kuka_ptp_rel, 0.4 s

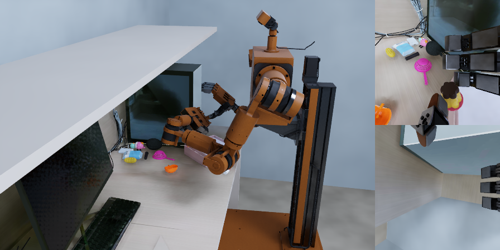R joints 84 -42 -142 -99 -118 86 130, 332 -435 150, 57 0 -82, -51 78 -35, 114, tips -129 -30 147, -226 -162 112, -203 -195 108, -176 -221 95. L joints -112 -96 -68 77 -78 -88 -58, 383 -45 113, 63 9 -77, 36 -91 19, 23, tips -133 63 126, -137 107 117, -93 115 120, -71 140 109. Camera 139 1766 867, 12 -93 -34, -99 -13 0

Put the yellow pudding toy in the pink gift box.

L: PTP_REL {A1 1.02, A2 -4.28, A3 4.30, A4 1.10, A5 -0.75, A6 -0.92, A7 -3.75}
L: GRIP(22.8)
